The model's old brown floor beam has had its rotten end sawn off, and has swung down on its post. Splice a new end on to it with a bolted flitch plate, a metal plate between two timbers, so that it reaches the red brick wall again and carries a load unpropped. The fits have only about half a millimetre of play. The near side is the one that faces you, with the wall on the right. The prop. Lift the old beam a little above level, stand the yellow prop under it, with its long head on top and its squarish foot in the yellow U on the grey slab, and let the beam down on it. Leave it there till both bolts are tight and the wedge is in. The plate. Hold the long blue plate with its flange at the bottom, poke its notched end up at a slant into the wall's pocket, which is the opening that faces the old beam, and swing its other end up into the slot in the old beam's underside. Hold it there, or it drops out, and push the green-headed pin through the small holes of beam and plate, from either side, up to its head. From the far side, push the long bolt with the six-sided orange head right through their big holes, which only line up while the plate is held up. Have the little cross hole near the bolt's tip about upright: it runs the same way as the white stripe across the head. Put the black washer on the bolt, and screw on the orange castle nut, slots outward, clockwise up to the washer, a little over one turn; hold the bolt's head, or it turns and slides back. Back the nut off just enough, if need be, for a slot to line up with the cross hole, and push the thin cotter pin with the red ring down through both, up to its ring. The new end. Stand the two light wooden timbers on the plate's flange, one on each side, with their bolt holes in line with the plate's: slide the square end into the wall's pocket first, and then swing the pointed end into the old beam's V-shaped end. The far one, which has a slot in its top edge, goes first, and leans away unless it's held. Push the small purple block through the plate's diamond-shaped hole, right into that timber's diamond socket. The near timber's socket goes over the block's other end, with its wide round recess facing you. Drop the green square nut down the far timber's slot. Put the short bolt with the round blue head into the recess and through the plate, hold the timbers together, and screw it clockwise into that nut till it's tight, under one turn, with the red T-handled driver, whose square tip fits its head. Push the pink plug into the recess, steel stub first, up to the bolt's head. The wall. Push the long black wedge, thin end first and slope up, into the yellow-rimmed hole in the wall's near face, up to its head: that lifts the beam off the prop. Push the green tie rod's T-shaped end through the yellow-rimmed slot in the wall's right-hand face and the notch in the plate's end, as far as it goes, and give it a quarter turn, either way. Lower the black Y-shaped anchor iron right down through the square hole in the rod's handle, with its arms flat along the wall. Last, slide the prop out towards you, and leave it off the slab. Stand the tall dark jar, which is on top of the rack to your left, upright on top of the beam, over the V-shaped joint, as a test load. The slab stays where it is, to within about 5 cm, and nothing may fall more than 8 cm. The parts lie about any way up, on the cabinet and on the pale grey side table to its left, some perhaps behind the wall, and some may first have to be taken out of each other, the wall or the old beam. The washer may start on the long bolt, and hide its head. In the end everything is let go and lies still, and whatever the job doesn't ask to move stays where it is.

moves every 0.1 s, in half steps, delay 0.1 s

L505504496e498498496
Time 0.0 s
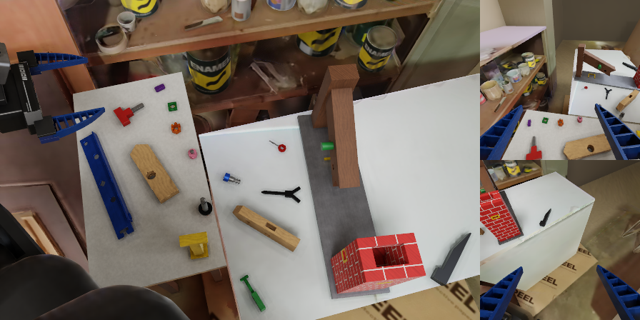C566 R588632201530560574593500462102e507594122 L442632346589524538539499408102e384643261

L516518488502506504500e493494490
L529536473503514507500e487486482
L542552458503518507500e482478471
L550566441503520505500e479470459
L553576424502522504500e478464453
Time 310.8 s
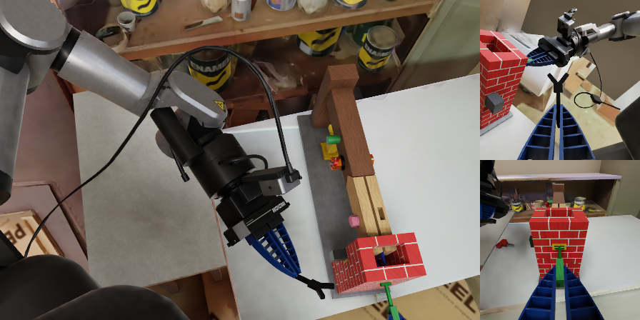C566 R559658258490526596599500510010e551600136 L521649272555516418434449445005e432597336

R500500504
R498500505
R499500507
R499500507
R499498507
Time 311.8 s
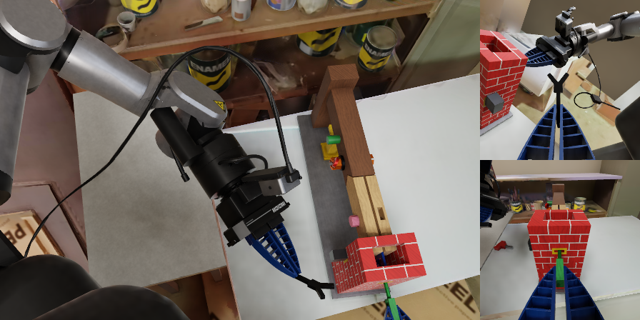C566 R559658261490527596599500510010e552602138 L521649272555516418434449445005e432597336

R498500510
R498500510
R499498507
R499500507
R499500507
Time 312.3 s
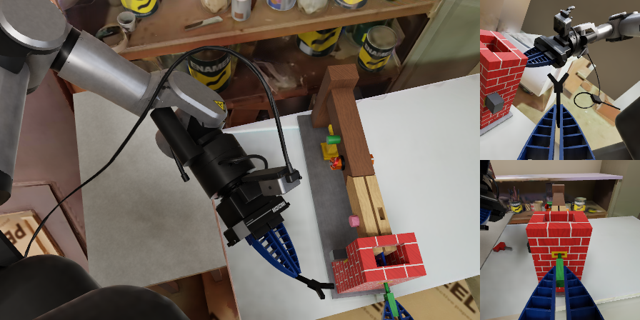C566 R559658263490527596599500510010e553603139 L521649272555516418434449445006e432597336

R499498507
R499500507
R499500507
R499500507
R499500507
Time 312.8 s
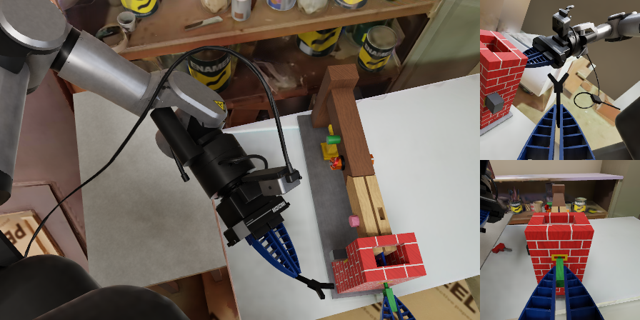C566 R558658265490526596599500510010e554604140 L521649272555516418434449445006e432597336

R499500507
R499498507
R499498507
R497500508
R497500508
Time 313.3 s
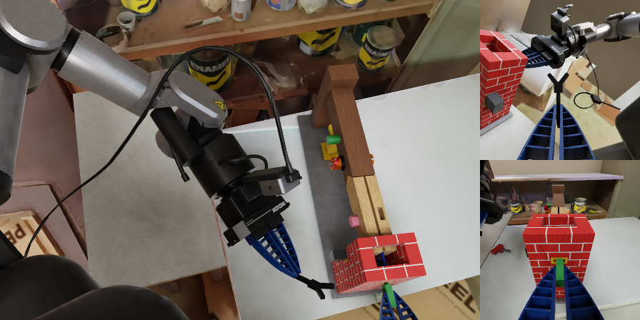C566 R558658266490527596599500510010e555604140 L521649272555516418434449445006e432597336

R498500505
hold
R500500500
hold
R499500498
hold
R499498498498500514491
R499498498495500531491
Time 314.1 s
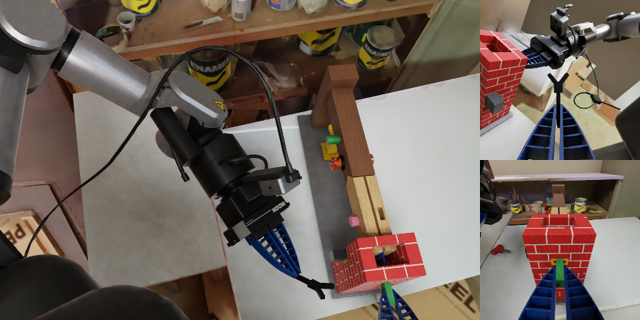C566 R558658266489526596599506510010e556604142 L521649272555516418434449445006e432597336

R500498500494498534491
R500498500496498533491
R500500500497500532491
R500500500497500532491
R500498500496498533491
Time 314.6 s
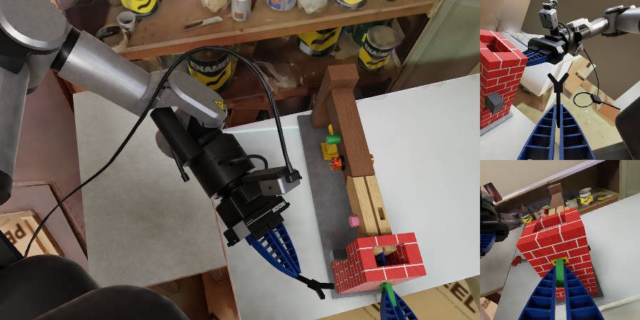C566 R558658266480525595592538509010e561600146 L521649272555516418434449445006e432597336

R501498502496498533491
R501498502496500533491
R500500500497500535491
R500498500498500534491e505514511
R500500500497500532491
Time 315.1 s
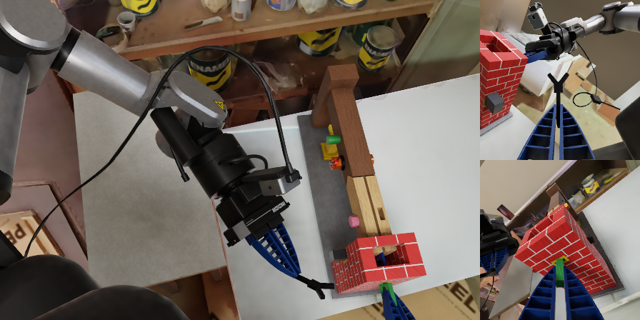C566 R558658266473521594575566507010e564600150 L521649272555516418434449445006e432597336

R500500500496498533491
R500498500497498535491
R500498500498500534491
R500500500498500534491
R500498500497500535491
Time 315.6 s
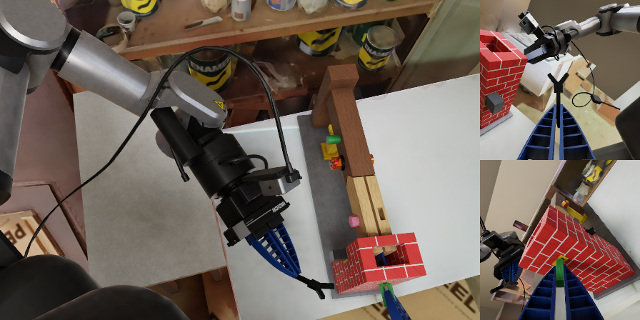C566 R558658266467513593550587505009e566604153 L521649272555516418434449445006e432597336

R500498500497500535491
R500498500496500533491
R500498500498500534491
R500498500498500534491e494528507
R500498500497500535491
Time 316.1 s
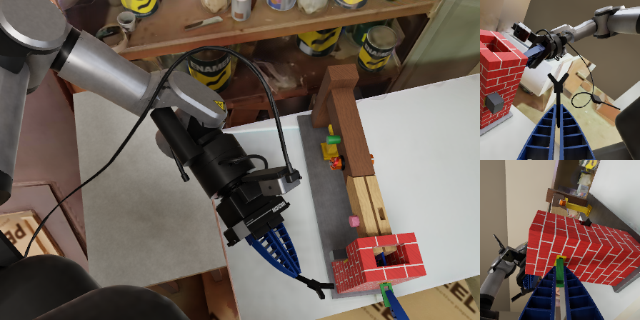C566 R558657266464505593519598502009e566609156 L521649272555516418434449445006e432597336

R500498500497500535491
R500498500498500534491
R500498500500500518491
R500500500
hold
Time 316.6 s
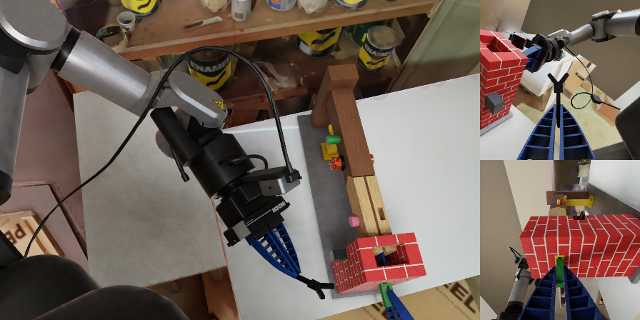C566 R558657266463499593498600500009e565613157 L521649272555516418434449445006e432597336

hold
R500498500500500500521
R500498500500500500521
R500498500500500500516
hold
hold
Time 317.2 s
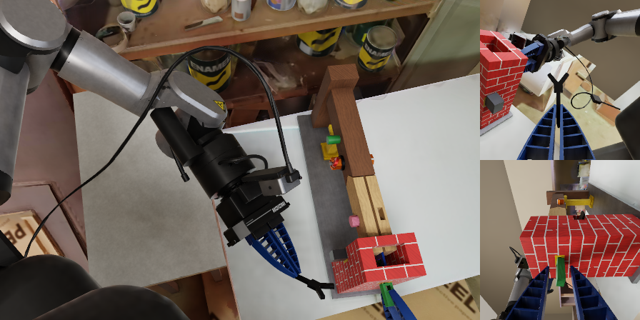C566 R557657266463499593498600500030e565612157 L521649272555516418434449445006e432597336

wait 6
R509500478
R517500457
R494496441507494486500
R464486437512488470500
R445474458517486461500
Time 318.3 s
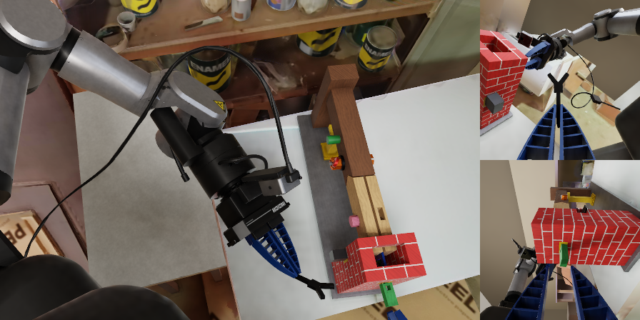C566 R556655256459499591509599506030e565609154 L521649272555516418434449445006e432597336

R438466476522484457500
R441466497525482455500
R447468510525482455500e496494491
R451468519526484457500e496502495
R456470523529486458500
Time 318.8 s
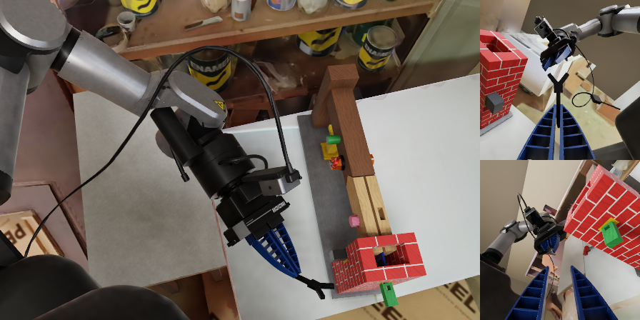C566 R541647255445500584547583531030e564604150 L521649272555516418434449445006e432597336

R459482526530484455500
R464490530530484455500
R475496527524488467500
R481498520519490475500
R490500511511496486500
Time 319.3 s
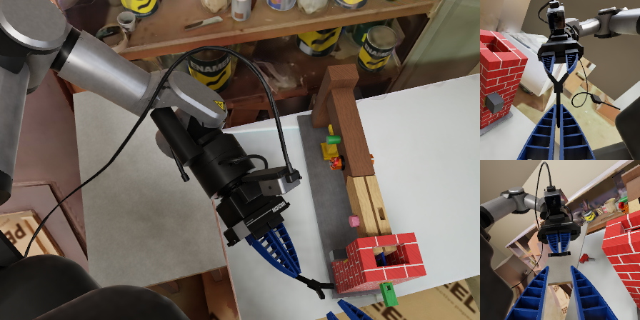C566 R533645261435503576565553554030e565607153 L521649272555516418434449445006e432597336

R498500505
hold
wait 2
R489502514
R477502526499498498500
R473498528
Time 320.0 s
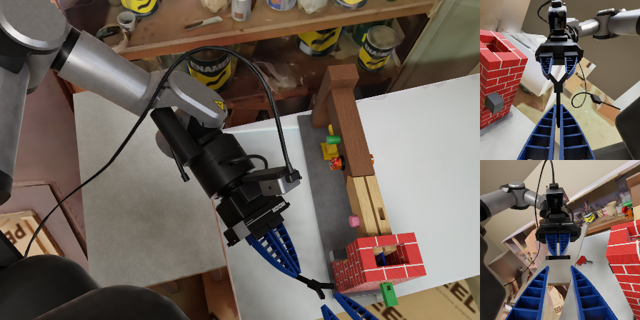C566 R531646264436503576567551554030e565609154 L521649272555516418434449445006e432597336

R478498524
R479500521
R479498521
R488498512
R495498503
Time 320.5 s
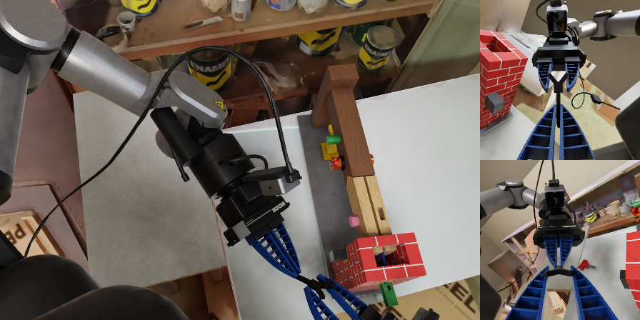C566 R526646269435503576567551555030e566612157 L521649272555516418434449445006e432597336

R498500501500500500470
R498500501500500500470
R497500499500500500484
R498500501500500500487
R500500500500500500487
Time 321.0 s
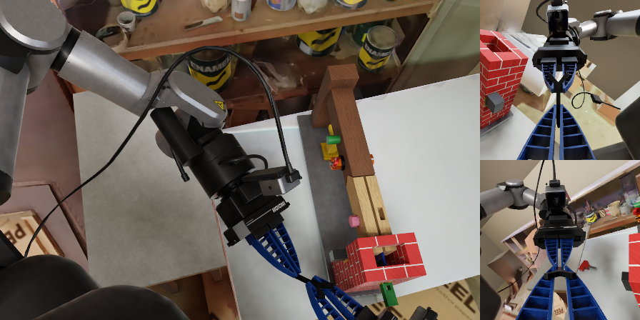C566 R526646269435503576567551555014e566612157 L521649272555516418434449445006e432597336

R500500500500500500487
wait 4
L499498498500500500517
L499498498500500500517
L500500500500500500513
L502502504
L502502504
hold
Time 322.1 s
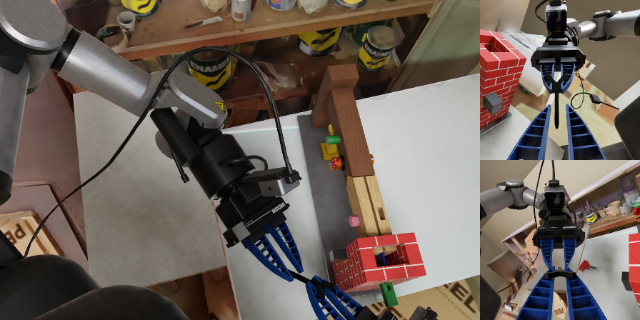C566 R526646269435503576567551555014e566609157 L521649272555516418434449445022e431596336

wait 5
R512498488497500499490 L487496519
R525498473496500495490 L474492539
R550494461483498484490 L485504567505490502500
R570490456473494475490 L501514581510484502500
R590480471467490467490 L514524600515478499500
R605478488461490463490 L523530611518474500500e472510498
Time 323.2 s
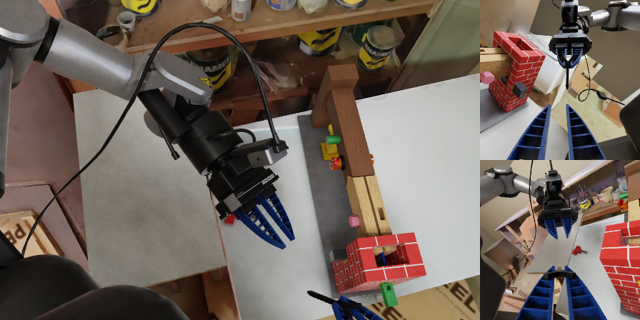C566 R540645260434527570572551547014e569595156 L520650289563520425439453436022e426594336

R598476511464496462490 L533536613522466501500e470514497
R583478527466500461490 L539538610526460499500
R557484531468506460490 L542540602526456499516
R539484535471512458490 L546542598528454498516
R517490527476516458490 L546542589529454500509
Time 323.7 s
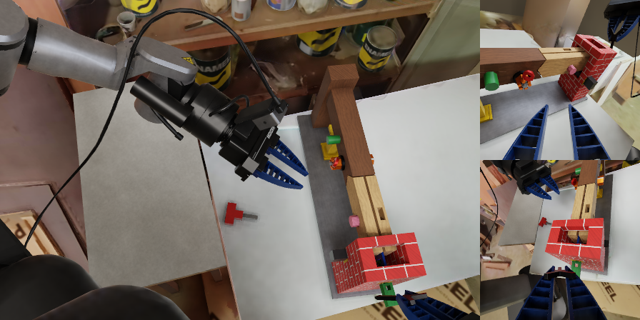C566 R559643265455570555589537527014e574582164 L531661318585534460468473409036e420599335

R508492527480518458490e507480525 L549540585529454500500
R499494516485516469490e505488520 L547536577526458499500
R493494512494512478490 L547536575523458498500
R495500504497506488490 L536526558517468499500
R494498501 L525518544511476499500
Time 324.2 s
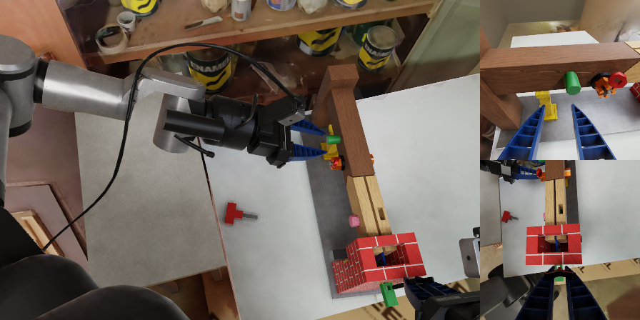C566 R561642269482585550598515510014e575577169 L543670339592538502504497400037e418614331

L514508524506488499500
L503504505
hold
hold
hold
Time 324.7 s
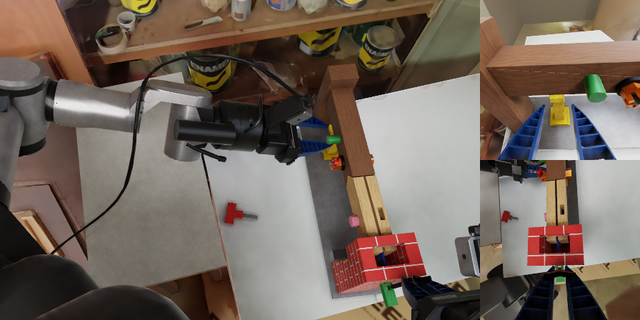C566 R561642269482585550598515510014e575577169 L545671342592538508509500400037e419621329

R500504500
R500506500501500502490
R498508501
R500508500
R500508500
R500506500501500502490
R498508501
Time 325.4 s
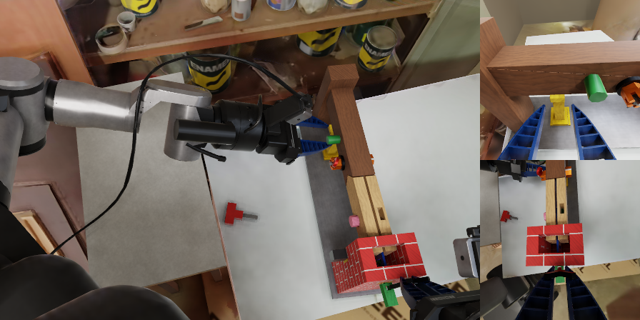C566 R560644269481584551598516510014e575577169 L545671342592538508509500400037e419621329

R500508500
R500508500
R500508500
R498508501
R498506501
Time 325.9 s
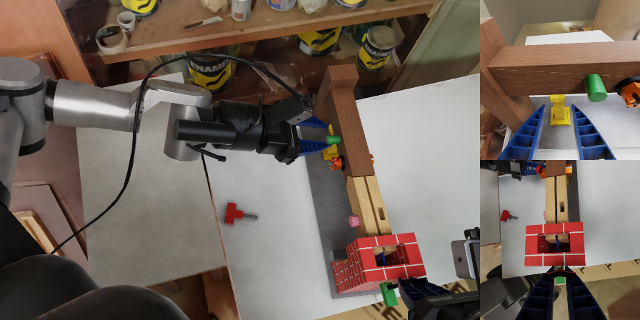C566 R560645269481584551598516510014e575578169 L545671342592538508509500400037e419621329

R497508499
R497508499
R497508499
R498508501
R498510501
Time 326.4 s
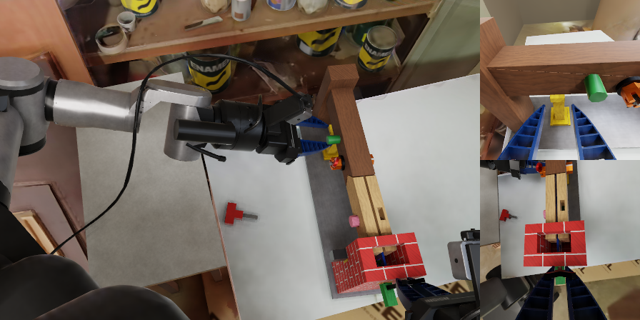C566 R560646269481584551598516510014e575578169 L545671342592538508509500400037e419621329

R498508501
R499508498
R499508498499500498490
R497510499
R498508501501500497490
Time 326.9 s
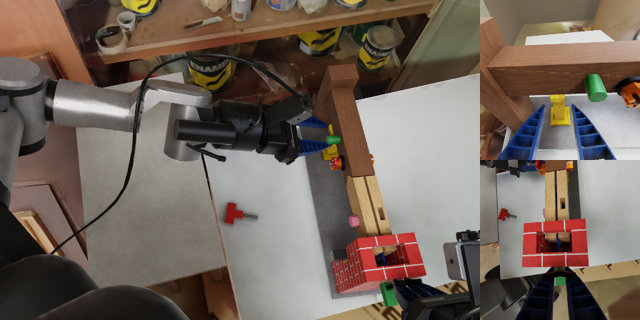C566 R560648269482584551598516510014e575579169 L545671342592538508509500400037e419621329

R498508501
R497506499499500498490
R499506498500500496490
R497506499
R497508499500500496490
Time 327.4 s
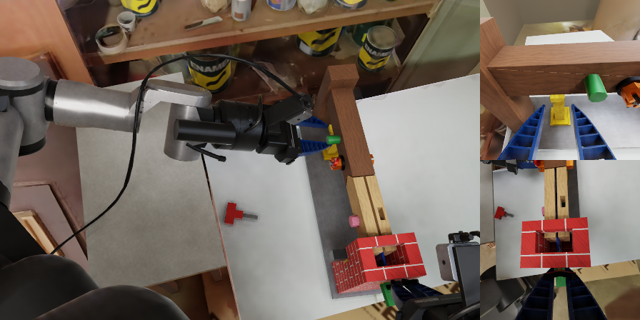C566 R559649269484584551599513510014e575579169 L545671342592538508509500400037e419621329

R499508498499502494490
R496508500500500496490
R497506499
R497506499501500497490
R498508501502500495490
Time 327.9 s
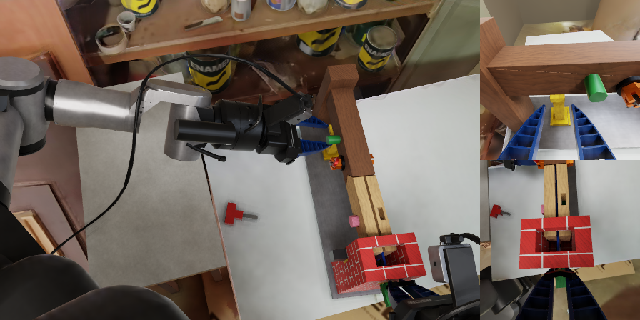C566 R559651269488585551599509509014e575579169 L545671342592538508509500400037e419621329

R497508499500498496490
R497508499500500496490
R497508499500500496490
R497506499
R498506501499500498490
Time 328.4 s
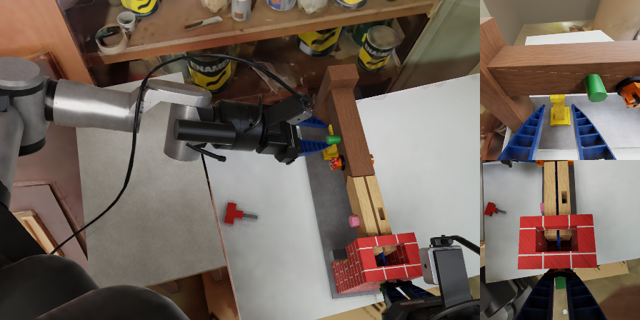C566 R558652269491585552599505510014e575580169 L545671342592538508509500400037e419621329

R498508501
R497508499501498497490
R499508498
R499508498501500497490
R500506500
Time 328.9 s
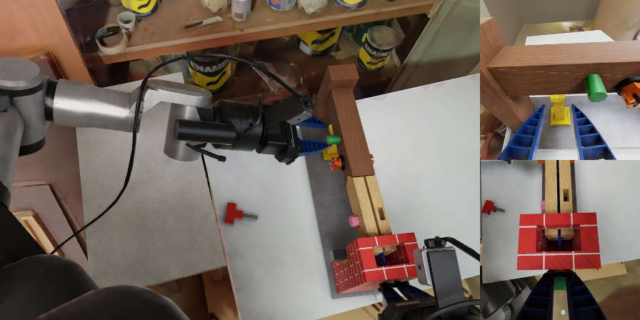C566 R558654269493585552599502510014e575580169 L545671342592538508509500400037e419621329

R500506500
R500508500
R498510501
R498510501
R497508499
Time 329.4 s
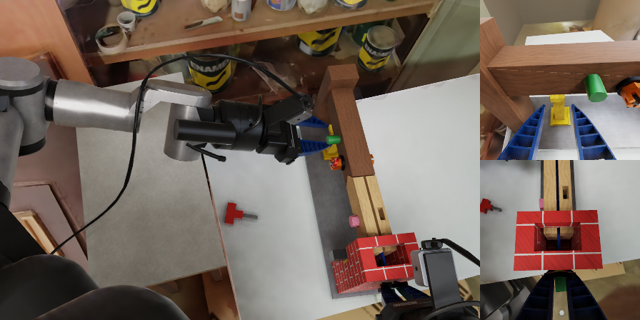C566 R558656269493585552599502510014e575581169 L545671342592538508509500400037e419621329

R499506498
R500504500
hold
R500504500
R500504500
R500504500
R499504498
R499504498
hold
R500500500
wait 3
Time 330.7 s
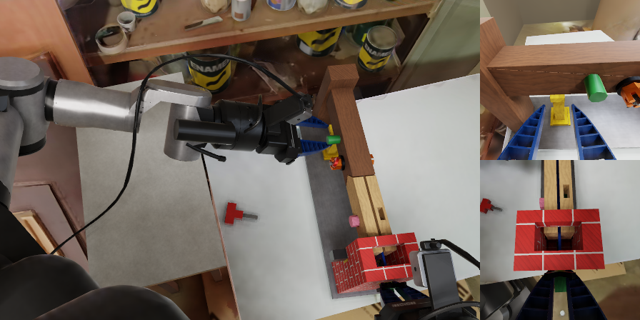C566 R558656269493585552599502510014e575581169 L545671342592538508509500400037e419621329

hold
R500500500500500500514
R500500500500500500511
R500500500500500500508
hold
hold
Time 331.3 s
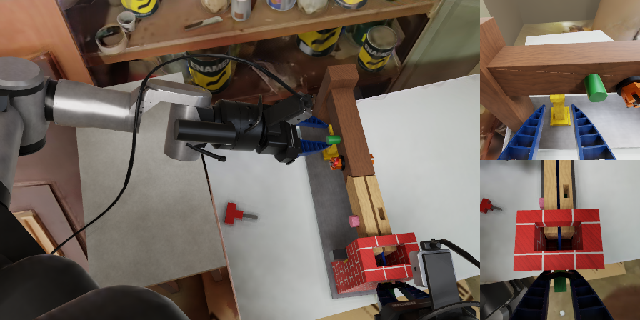C566 R558656269493585552599502510024e575580168 L545671342592538508509500400037e420622329

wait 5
R503494488 L513518500
R504488476 L528534502
R509486472 L530530499
R507486472 L524516500
R526486481499500503500 L522508501
R543486493496500506500 L522506499
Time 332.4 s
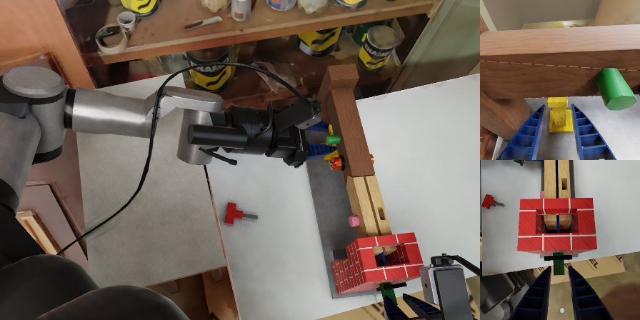C566 R560653262491585551599503512024e573576164 L551677343592538509509500400037e425625328

R566482500495504509500 L513502498
R572478502496502511500 L505500497
R565480502498502510500 L502500499502500499463
R552484502499502507500 L503500496502500499463
R528492502 L501500497500500500477
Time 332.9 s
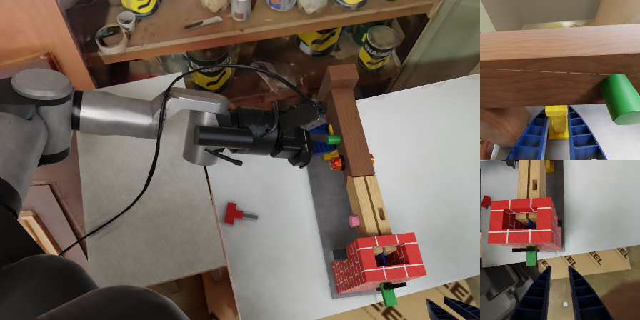C566 R575649262484586548599512511024e573577165 L552678343592537509509501400018e427626327

R511496504 L501500497498500501483
L501500497498500501483
L501500497500500500483
hold
hold
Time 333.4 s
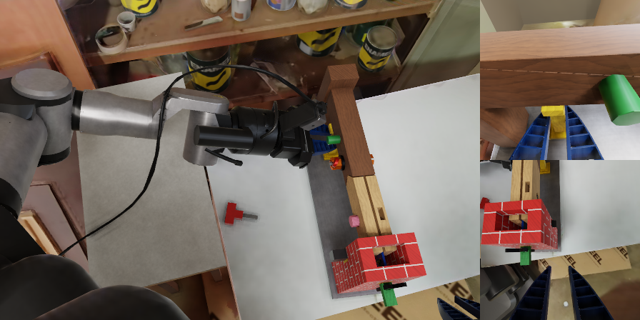C566 R576648262484586548599513510024e573577166 L552678343592538509509501400018e426626327

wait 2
L488500497
L474500497
L468500497
L470498497
L468498497
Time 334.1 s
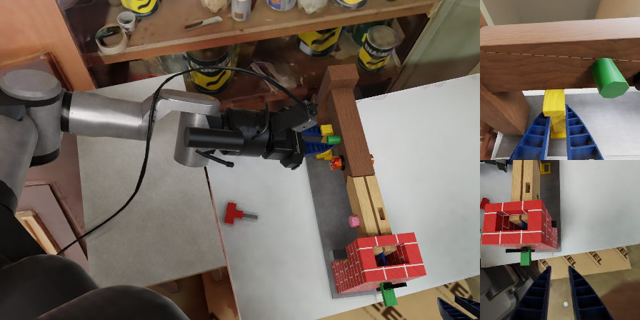C566 R576648262484586549599513510024e573577166 L547677342592538509509501400018e421626327

L468498497
L456498496
L445496495
L435496498
L430498498
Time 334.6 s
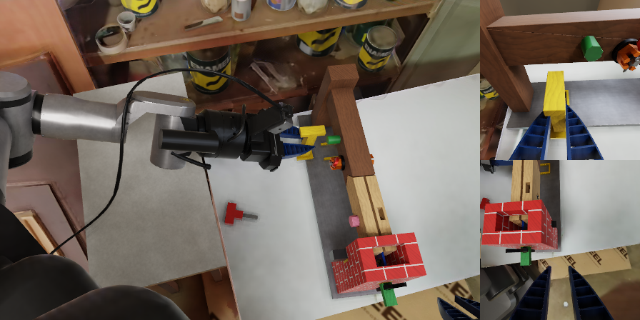C566 R576648262484586549599513510024e573577166 L535677341592538509509501400018e410624324

L428500501502498499490
L428502501
L443510501
L459516502
L480510500
